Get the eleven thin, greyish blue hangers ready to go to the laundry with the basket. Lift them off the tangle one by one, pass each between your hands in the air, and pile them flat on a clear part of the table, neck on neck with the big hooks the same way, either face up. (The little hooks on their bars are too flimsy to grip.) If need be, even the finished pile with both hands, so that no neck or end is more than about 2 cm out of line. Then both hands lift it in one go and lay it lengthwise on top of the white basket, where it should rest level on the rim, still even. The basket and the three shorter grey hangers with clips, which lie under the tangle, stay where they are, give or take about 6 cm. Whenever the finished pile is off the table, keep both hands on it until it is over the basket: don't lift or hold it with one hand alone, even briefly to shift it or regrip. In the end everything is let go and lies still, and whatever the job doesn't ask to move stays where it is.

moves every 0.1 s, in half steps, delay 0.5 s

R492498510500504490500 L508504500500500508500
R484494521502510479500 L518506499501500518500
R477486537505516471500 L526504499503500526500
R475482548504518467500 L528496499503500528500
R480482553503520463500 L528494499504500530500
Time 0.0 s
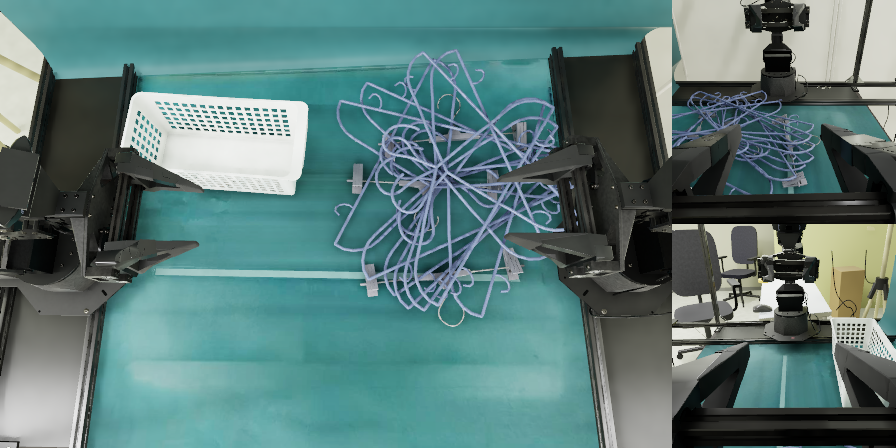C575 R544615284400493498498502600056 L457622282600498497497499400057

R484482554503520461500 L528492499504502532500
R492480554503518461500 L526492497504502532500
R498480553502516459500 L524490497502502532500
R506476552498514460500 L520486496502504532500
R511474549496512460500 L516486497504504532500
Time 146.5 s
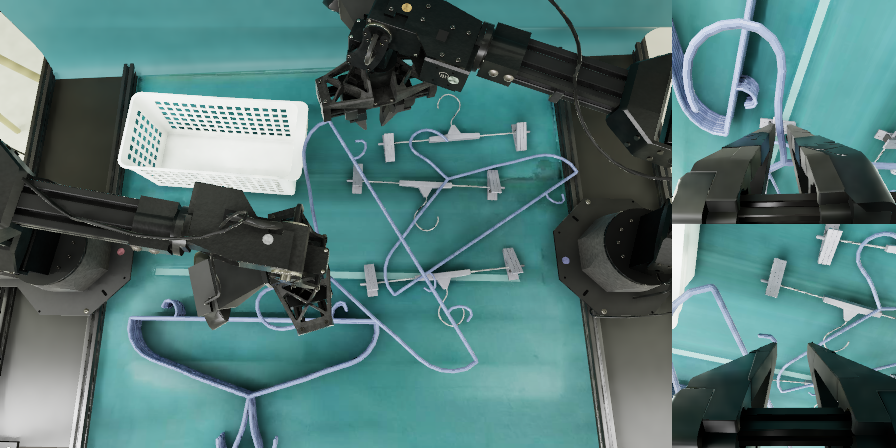C575 R514650326500600498598500518016 L485657266497600501471498596004

R567532459500530498500 L456506439500478498497
R569536458499528496500 L458506439500478498497
R569536458499528496500 L459508437500476500497
R567540459499528496500 L459510437500474500497
R568542461499530496500 L461514436500472498497
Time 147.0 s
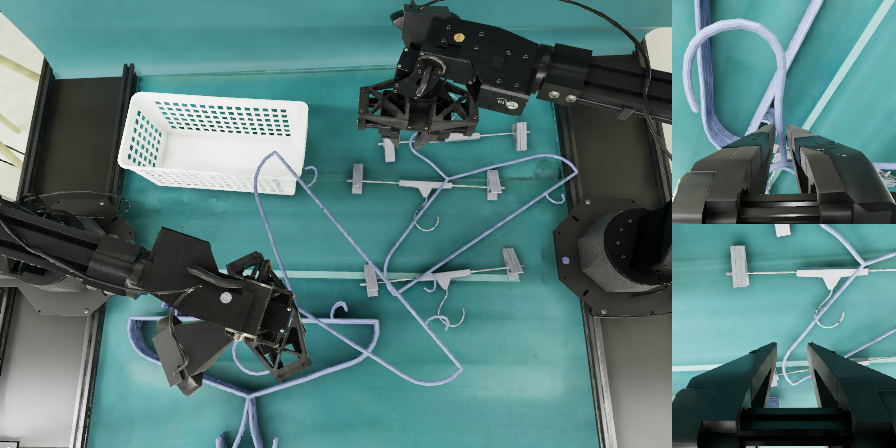C575 R528654318499600499599501488016 L476658253498600501454498589004

R568542461499528496500 L462518438500470498497
R568546461499528496500 L466520439500468498497
R568548461499528496500 L470524439500466500497
R568552461499530494500 L473532444500464502497
R568554461499532494500 L478536447500464502497
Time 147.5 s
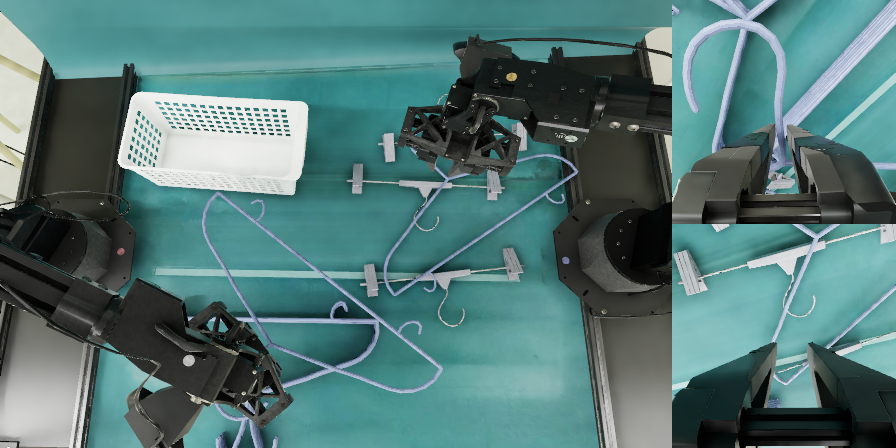C575 R542659310498600499594501466016 L467661239498600501435498576004

R566558463499534494500 L485536454500464500497
R563558466499532494500 L491536461500466500497
R546544475499522494500 L495524472500478500497
R539544480498520492500 L500522480500480500497
R535544483498522492500 L503522483500480498497
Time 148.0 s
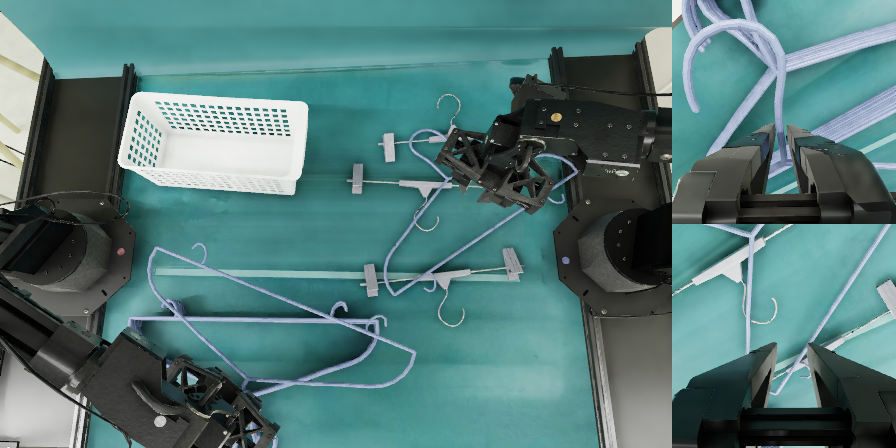C575 R553666303498600500584502446016 L462665228499600501418498557004

R533544483498522492500 L503520483500482498497
R532540484498518492500 L503516485500486498497
R526536487498516492500 L502516489500492500497
R520534490498514492500 L502514491
R519532492498512492500 L502514491498498498497
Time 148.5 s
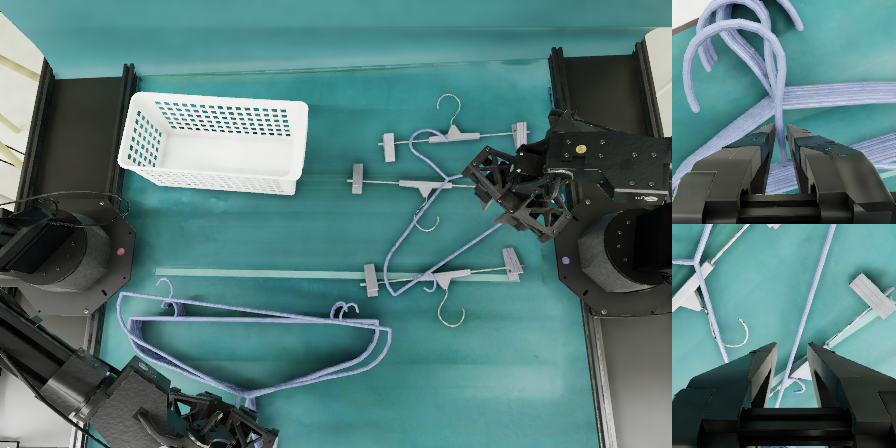C575 R562673298497600501571503430016 L460672222498600502407498536004

R519532492498512490500 L500516492
R519532492498512490500 L498516492498498498497
R521534492498510490500 L495518495500498500497
R519528492498506490500 L495514497
R517524495498502490500 L496510499
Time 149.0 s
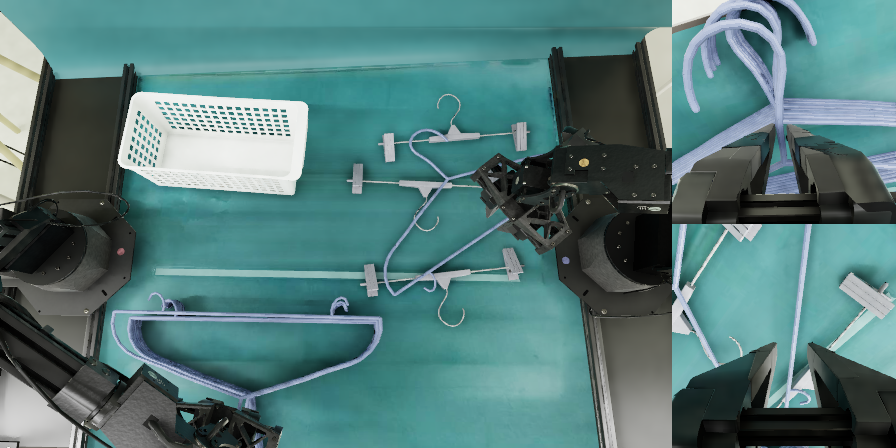C575 R565677296496600501560503420016 L461676220498600502404498527004

R517522495498500490500 L496506499
R519522494498500488500 L496504499
R517520495498500490500 L496504499
R517520495498500490500 L496504499
R513514495498500492500 L496502499
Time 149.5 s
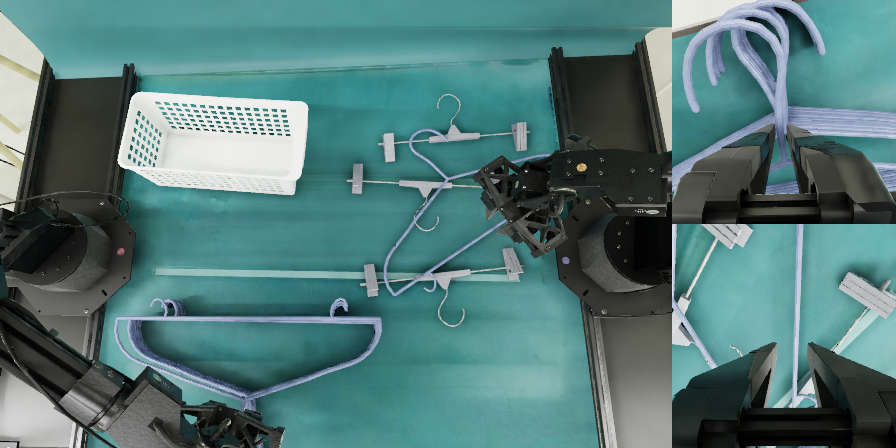C575 R565679296496600501555503417016 L461678219499600501403499526004

R509508496 L496502499
R504504497
R504502499
hold
hold
hold
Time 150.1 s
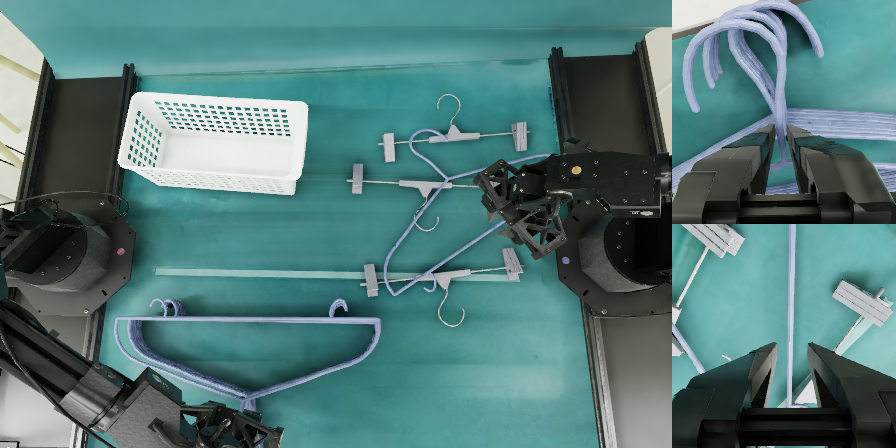C575 R567682295499600501556501417016 L461678219499600501403499526004

hold
R500526500 L500512500
R498552500 L500524500
R498570500 L500530500
R498574500 L500532500
R500558500 L500526500
R500542500 L500518500
R500522500 L500510500
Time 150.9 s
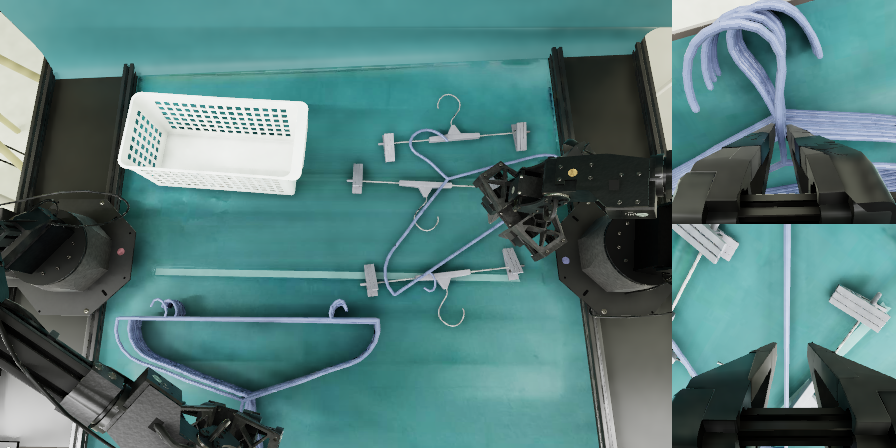C575 R568684295501600500555500417016 L461680219499600501403499526004

R502510500
hold
hold
hold
hold
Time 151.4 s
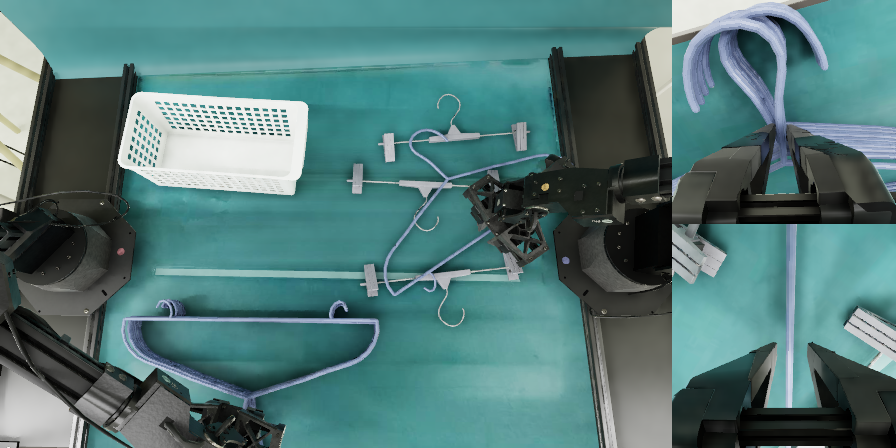C575 R567697295500600500555500417016 L460685219499600501403499526004

hold
R500500500500502500484 L500498500500502500514
R500500500500500500484 L500498500500502500512
R498500500500500502494 L500500500500500500509
hold
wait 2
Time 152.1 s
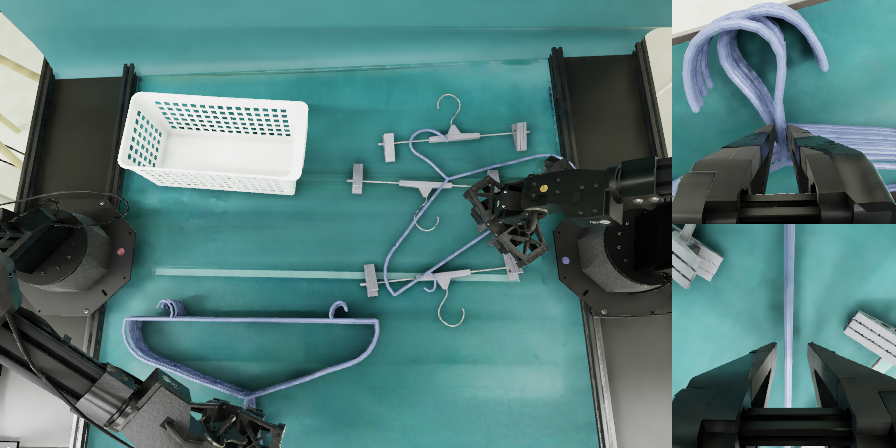C575 R568698295501600500555500416006 L460685219499600501403499526006

R500480500 L500480500500500500509
R500460500 L500460500500500500509
R500440502500492500498 L504434499500500500505
R499428504500486500498 L510412498
R498424509500474502498 L515404501495508495500
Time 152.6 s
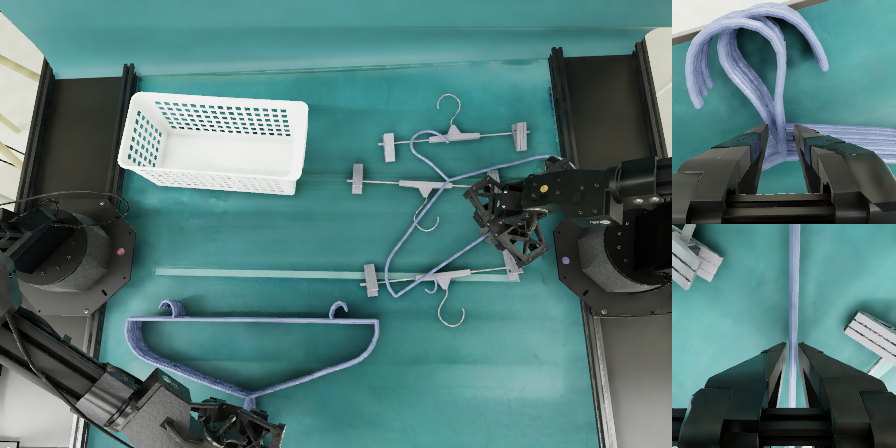C575 R568698295500600501555500416003 L460685219499600501403499526015

R500426512500466502498 L518402507495516495500
R497430515498462502498 L523404514495520495500
R495432515498462502498 L526408521495518497500
R489436514500462502498 L533410532495518497500
R482438514501460504498 L536414538495520497500
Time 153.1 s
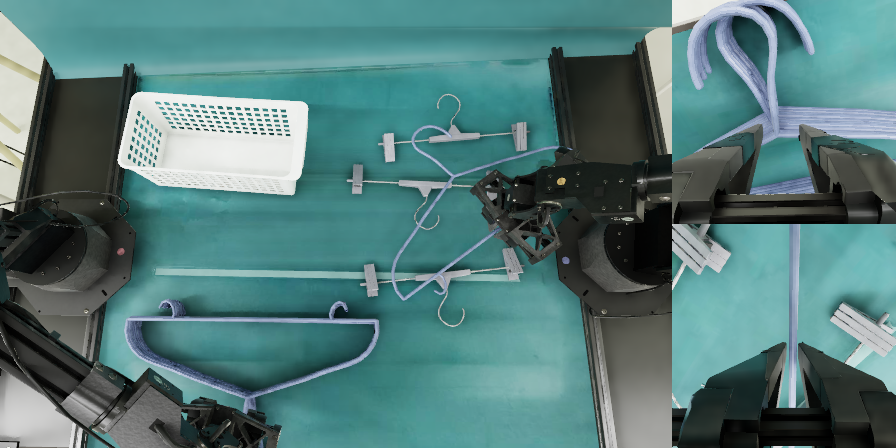C575 R569689295501600500560499420003 L459677220497600503404496527023

R476442511501460504498 L539420543497520494500
R471442510501460504498 L540424549497520494500
R463446507500460502498 L543432555497520494500
R456448504499458504498 L546438560495518495500
R449454500498458502498 L547446564495516497500
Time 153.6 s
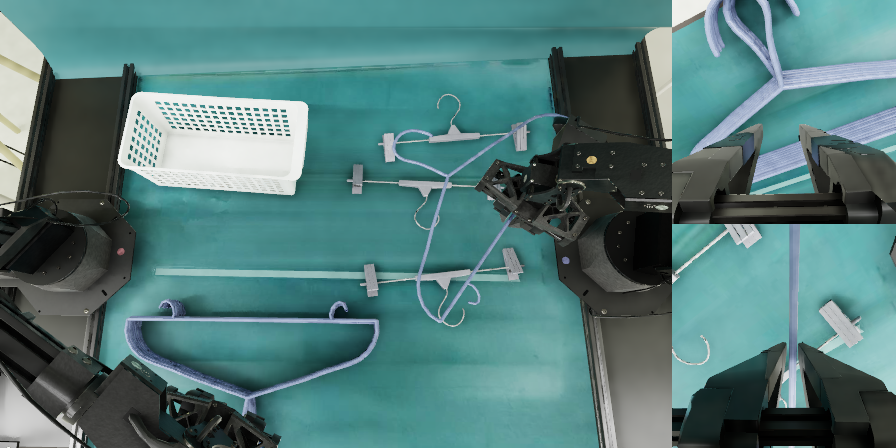C575 R569676296501600499582499443003 L462661223497600503410496543023

R446460494500456502498 L548452568497516496500
R437464492500456502498 L548458568497516496500
R431464491501456504498 L548464570497516496500
R424468488501456504498 L548472572497516496500
R420470485501458504498 L551480574497514496500
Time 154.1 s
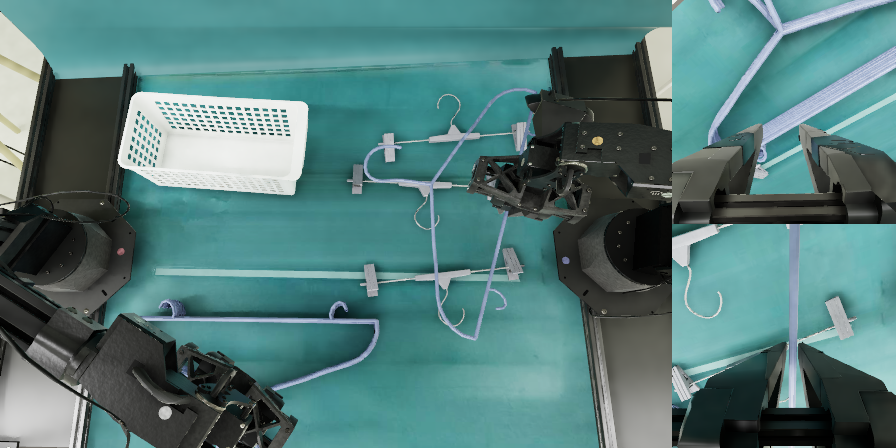C575 R563665298501600499597499475003 L470648236497600502420496560023

R419474481501460504498 L550486572500514498500
R419478481501462504498 L548490570500512498500
R443482489501474504498 L534490549500506498500
R449484489501480504498 L531492545500504498500
R451484489501482504498 L531494543500506498500
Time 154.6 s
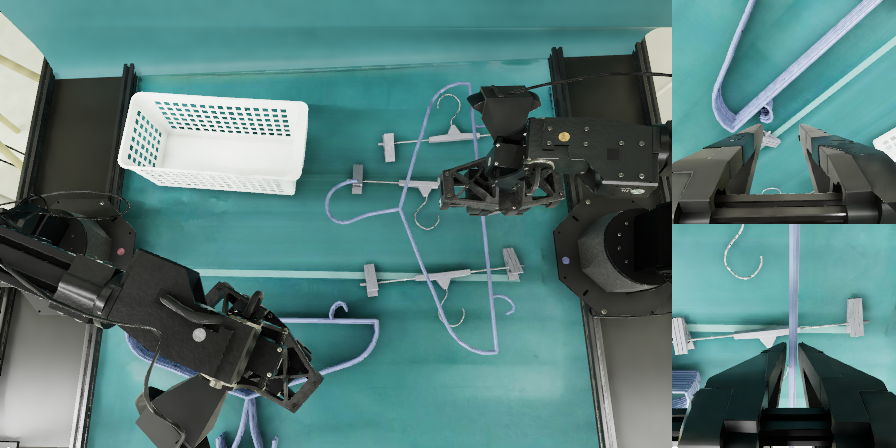C575 R549660296501600499600499508003 L479643250498600501430498572023

R451484487501480504498 L531494545500506498500
R459484489499484504498 L526494540
R464484493501488504498 L521494533500502498500
R468486494501490504498 L519496527500502498500
R470486493501490506498 L517496523500504498500
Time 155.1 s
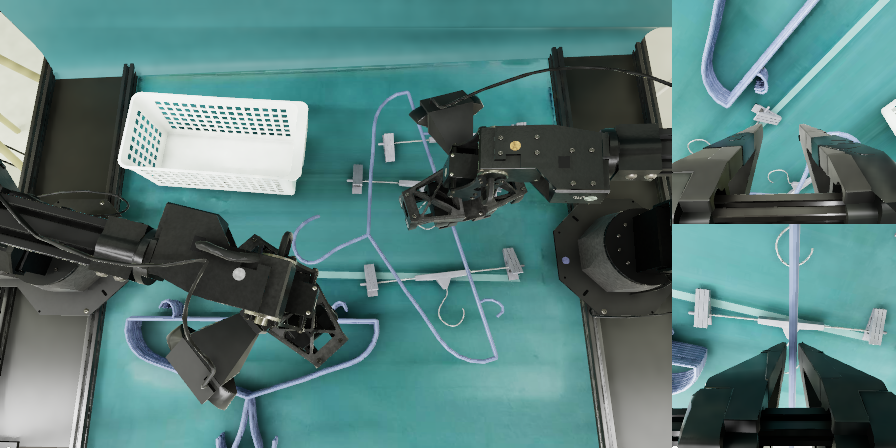C575 R538658293502600499597499526003 L485642260498600502436497577023

R473484495501490506498 L517494525
R475484495501490506498 L517494525
R475484495501490504498 L517494525500500498500
R475484495501492504498 L515494524
R479484498501494506498 L512494518
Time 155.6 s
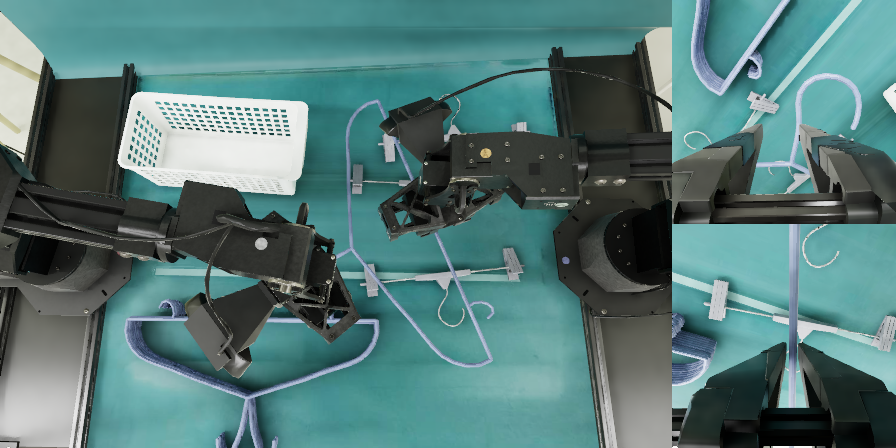C575 R532658291503600498593498536003 L489643266498600501440497580023

R485484499501496506498 L509494515
R490484500501498506498 L508492511
R490484500501498506498 L508492509
R490484500501498506498 L508492511
R490484500501498506498 L508492509
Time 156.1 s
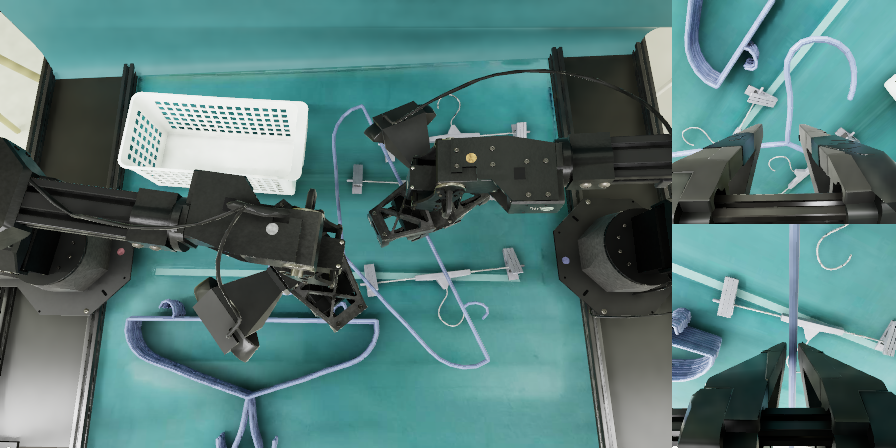C575 R529658290503600499592498540003 L491643269498600501441497581023

R492488500 L505494507
R494490499 L503498506
R498494500
R500496500
hold
R500496500
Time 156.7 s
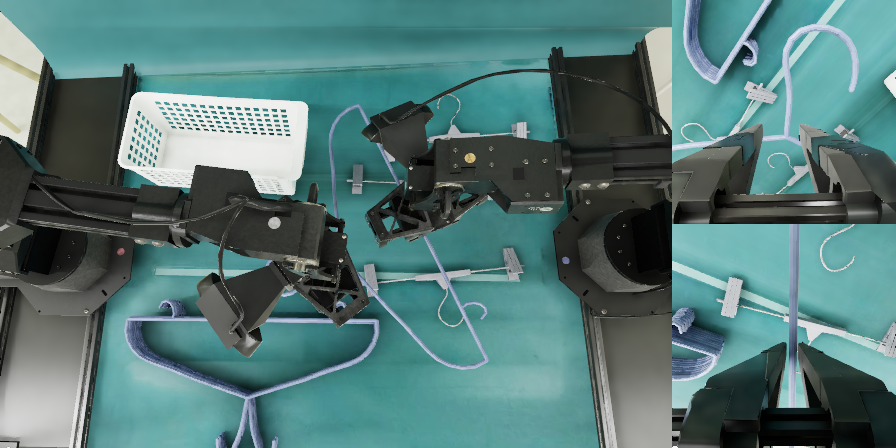C575 R528657290502600499592499540003 L492642270498600501441498580023

R498496500
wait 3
L503518504
L505536507
L503554507
L500562508500502502500
L497552505
L494540503
L492526502
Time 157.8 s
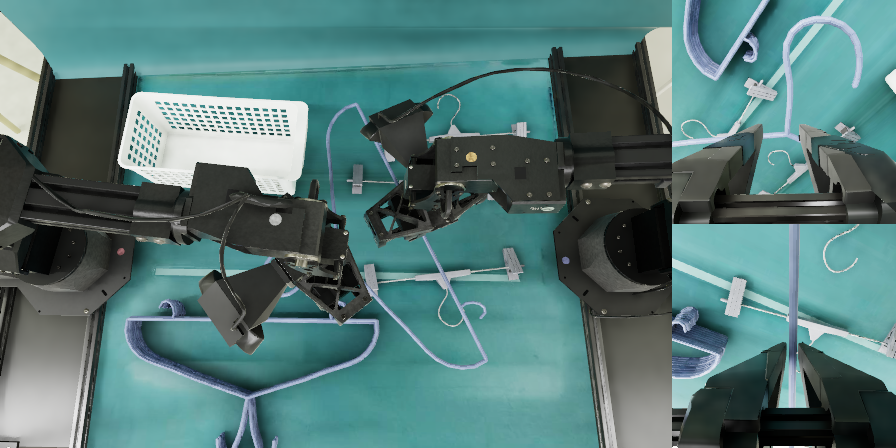C575 R527657290501600499591500541003 L493643270500600501441499580023

L492516502
L492512502
L492512502
L494510501
L492510502
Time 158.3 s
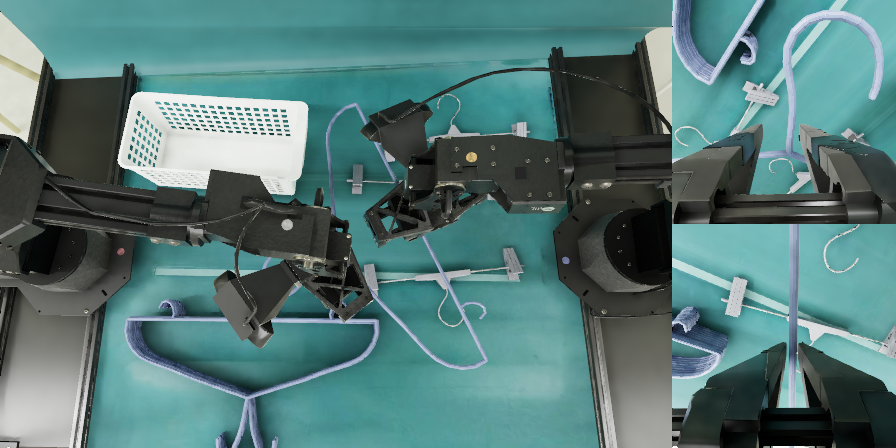C575 R527656290500600499591500541003 L494652271501600501441500581023

L496508501
L496504501500500502477
L498502500500500502477
L500502500500500502490
hold
hold
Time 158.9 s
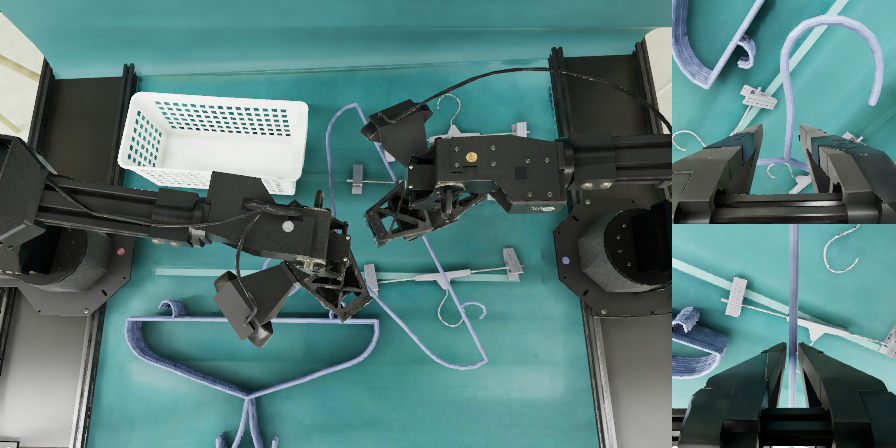C575 R527656290500600499591500541003 L493653271499600501441499581023

hold
R500500500498500500515
R500500502500500500515
R502500502500500500512 L502496498
L502494498
L502494498
L502494498
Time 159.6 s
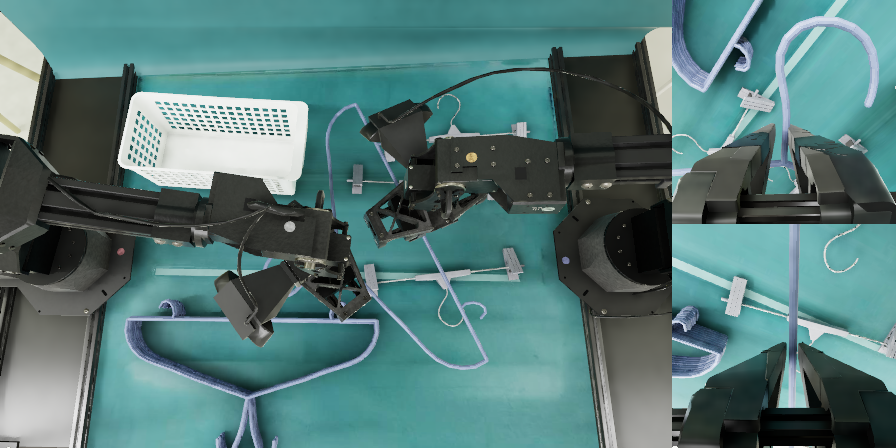C575 R527656289500600499591500541005 L493654272498600501441498581004

L500494500
R502476500 L502502498
R500450500 L500514498
R500452500498488500500 L489514484500494498497
R500468498499476504500 L474514468500490500497
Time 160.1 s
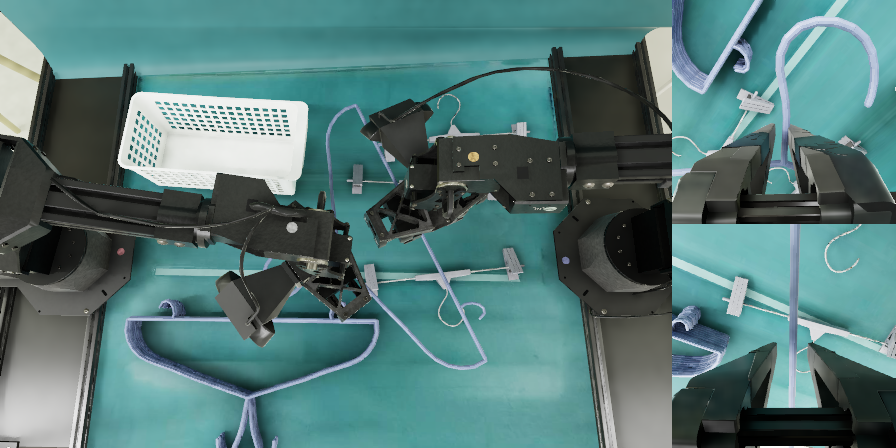C575 R527656289500600499591501541017 L493654272498600501441498581004

R500482492499466506500 L460508451500486502497
R500486488500460508500 L451504436500484500497
R500490480500456508500 L446506433500480500497
R504494469500454508500 L448508432500480500497
R508500458499454506500 L449510436500478502497
R511504453499454506500 L449512436500478502497
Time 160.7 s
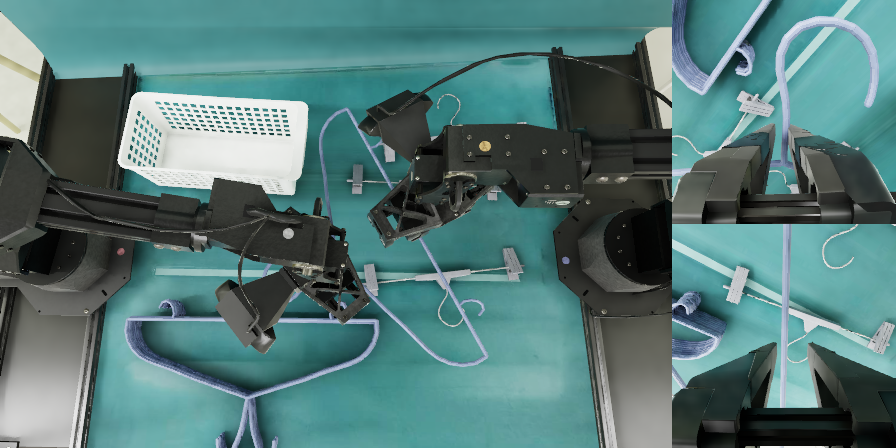C575 R527650289500600498587501550017 L492656269499600501437498577004

R514508444502452508500 L449512436500478502497
R515510440502452508500 L451514434500476500497
R515510432502452508500 L451516434500474500497
R516514426503454507500 L451518434500472500497
R518516421503456507500 L453520436500470502497
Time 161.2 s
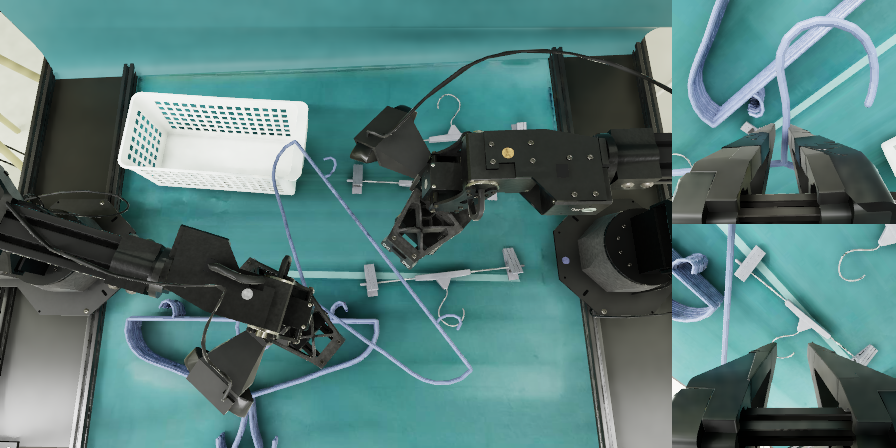C575 R527647284493600497563507578017 L481657254499600501423498564004

R519518417503456507500 L455522435500468502497
R520518423503460507500 L457526437500466502497
R517520430505464505500 L459532437500464502497
R512516455503478504500 L464538442500462502497
R506510478502490500500 L469544447501462504497
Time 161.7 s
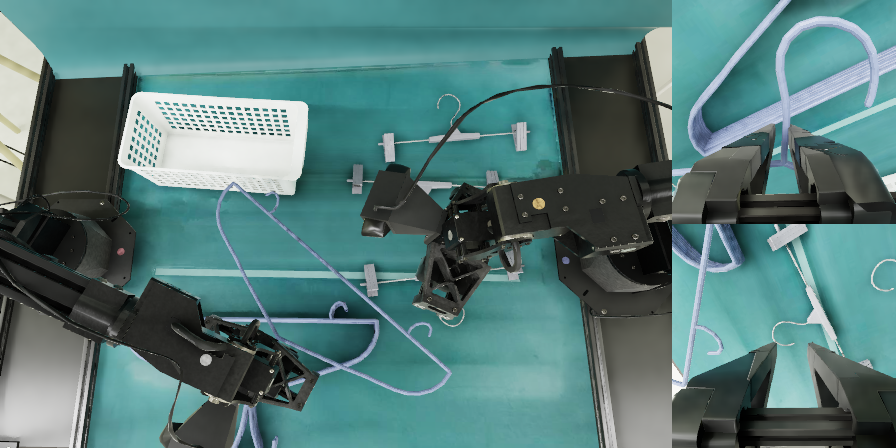C575 R530648269487599495531509595017 L472659239499600501410499544004

R503508495 L477546455503460504497
R502506500 L483548465503460504497
R500506500 L488536478503476504497
R500506500 L495534485500478502497
R502506500 L500536488502474502497
